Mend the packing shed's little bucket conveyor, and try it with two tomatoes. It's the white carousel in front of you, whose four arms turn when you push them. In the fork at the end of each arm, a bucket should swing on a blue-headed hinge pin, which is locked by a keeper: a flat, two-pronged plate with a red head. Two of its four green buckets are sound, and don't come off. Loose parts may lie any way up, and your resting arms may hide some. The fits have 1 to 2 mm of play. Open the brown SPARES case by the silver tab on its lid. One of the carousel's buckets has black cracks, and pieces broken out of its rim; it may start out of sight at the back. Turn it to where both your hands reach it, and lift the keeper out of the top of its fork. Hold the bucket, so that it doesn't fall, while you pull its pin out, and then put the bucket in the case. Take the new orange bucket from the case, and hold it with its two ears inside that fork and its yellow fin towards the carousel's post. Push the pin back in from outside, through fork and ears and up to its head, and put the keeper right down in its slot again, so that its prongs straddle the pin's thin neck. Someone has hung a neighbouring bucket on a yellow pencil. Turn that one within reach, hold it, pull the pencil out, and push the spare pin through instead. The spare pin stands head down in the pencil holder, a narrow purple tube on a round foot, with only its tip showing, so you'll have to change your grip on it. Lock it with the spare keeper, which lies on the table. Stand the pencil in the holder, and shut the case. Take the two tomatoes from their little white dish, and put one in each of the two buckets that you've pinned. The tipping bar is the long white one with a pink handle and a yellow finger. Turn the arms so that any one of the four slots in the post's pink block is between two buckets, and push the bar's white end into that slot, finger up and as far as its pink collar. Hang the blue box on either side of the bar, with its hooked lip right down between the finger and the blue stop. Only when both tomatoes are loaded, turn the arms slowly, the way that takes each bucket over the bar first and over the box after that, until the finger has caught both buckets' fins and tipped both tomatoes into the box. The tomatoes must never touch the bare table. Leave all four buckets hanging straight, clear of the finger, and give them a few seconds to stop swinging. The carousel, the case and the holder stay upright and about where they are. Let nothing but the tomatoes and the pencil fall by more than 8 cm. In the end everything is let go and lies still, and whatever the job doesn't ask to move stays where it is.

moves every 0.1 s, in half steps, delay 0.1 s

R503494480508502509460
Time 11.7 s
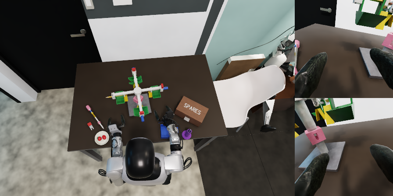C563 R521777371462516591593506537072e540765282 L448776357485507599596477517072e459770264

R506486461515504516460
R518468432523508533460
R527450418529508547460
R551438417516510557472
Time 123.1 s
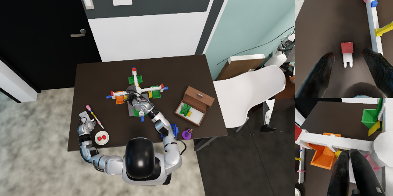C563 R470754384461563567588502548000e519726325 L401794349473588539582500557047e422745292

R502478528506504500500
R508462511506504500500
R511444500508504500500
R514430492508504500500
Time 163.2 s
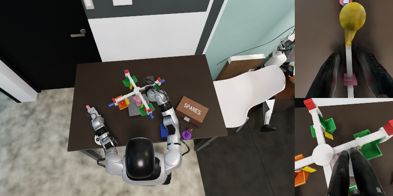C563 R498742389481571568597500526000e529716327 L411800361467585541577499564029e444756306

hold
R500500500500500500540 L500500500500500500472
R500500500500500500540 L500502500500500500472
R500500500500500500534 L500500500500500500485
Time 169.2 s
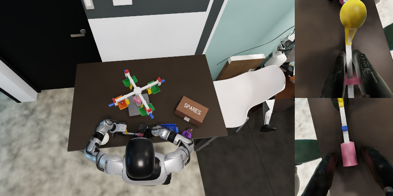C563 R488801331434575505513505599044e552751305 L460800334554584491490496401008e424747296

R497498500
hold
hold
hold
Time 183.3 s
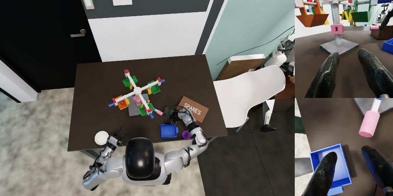C563 R530782351443582506509499600043e566731305 L464776336553500585585498447030e426753260

R512540483494482497500
R512522489496494496500
R511506495
R509504494
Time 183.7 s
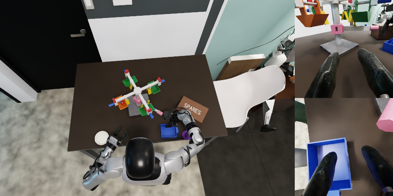C563 R531789349444583498497500600043e563735307 L464776336553500585585498447030e426753260

R509502494
R509502494
R507504496
R504504496
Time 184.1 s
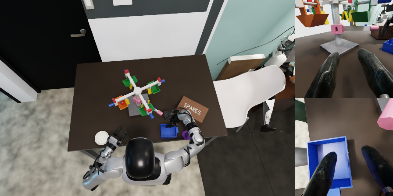C563 R532789348445583498497500600043e564735306 L464776336553500585585498447030e426753260

R503502497
hold
hold
hold
R490516498501500501486
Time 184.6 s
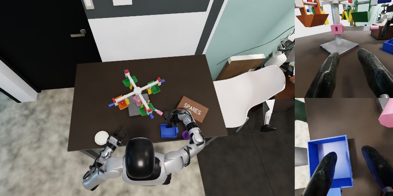C563 R532789348445584498498501600043e564735306 L464776336553500585585498447030e426753260

R480532500501500501486
R475542500501500501491
R476544501
R486530500
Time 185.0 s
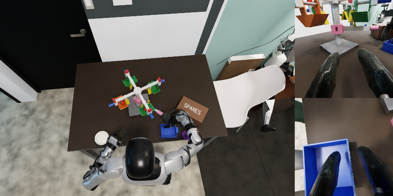C563 R529794347444583498498501600030e562737307 L464776336553500585585498447030e426753260

R493516501
R500506500
R499504501
hold
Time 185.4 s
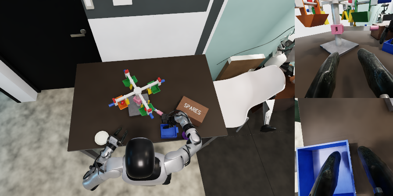C563 R528797347444583498498501600030e561739307 L464776336553500585585498447030e426753260

hold
hold
hold
hold
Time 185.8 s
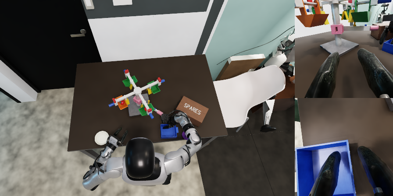C563 R527797347444583498498501600030e561739307 L464776336553500585585498447030e426753260

R499498501500500500470
R500498500500500500470
R500498500500500500483
hold
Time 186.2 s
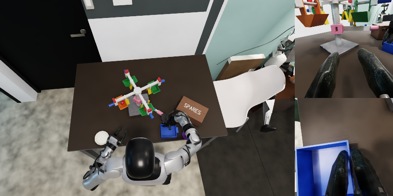C563 R527797347444583498498501600003e561739307 L464776336553500585585498447030e426753260

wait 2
R501476501
R501454501
R504442504499512504497
R503444509497520511497
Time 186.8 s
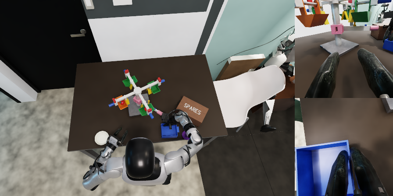C563 R528793347445584498499501600003e562737307 L464776336553500585585498447030e426753260

R518436522494544514497
R535426533493564515497
R550414546497578508497
R551408553500582503497
